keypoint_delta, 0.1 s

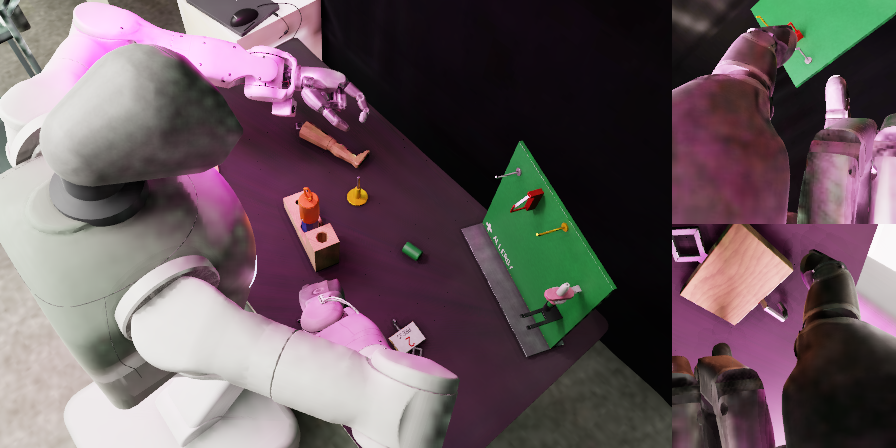R -38 1121 427, 5 100 -1, -8 0 -100, 80, tips -60 -52 201, -58 -148 200, -26 -78 97, -6 -81 91, 13 -87 80. L 39 905 789, 50 43 -75, 76 20 62, 35, tips -51 76 194, -51 120 194, -28 80 95, -8 83 91, 11 89 81. Camera 1156, 0 86 51, 100 0 0

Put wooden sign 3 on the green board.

R501503501500500495500500504i500499500 L500500500503501503497499497t500500500i500500500
